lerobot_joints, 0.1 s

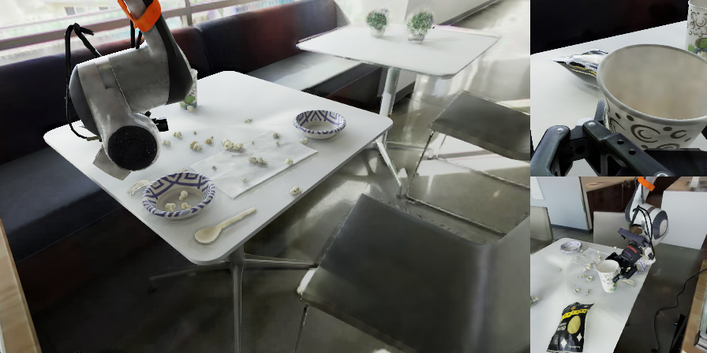R joints -25 25 29 -146 104 124 10, 434 239 107, 28 90 -33, 95 -30 -2, 80. Camera 218 -531 473, 51 64 -58, 78 -63 -2
{"j1.pos": -24.9, "j2.pos": 25.2, "j3.pos": 28.5, "j4.pos": -146.0, "j5.pos": 103.7, "j6.pos": 123.7, "j7.pos": 9.7, "grip.pos": 91}

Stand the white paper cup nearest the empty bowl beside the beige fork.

{"j1.pos": -23.8, "j2.pos": 32.0, "j3.pos": 27.1, "j4.pos": -143.1, "j5.pos": 105.4, "j6.pos": 125.3, "j7.pos": 3.3, "grip.pos": 91}
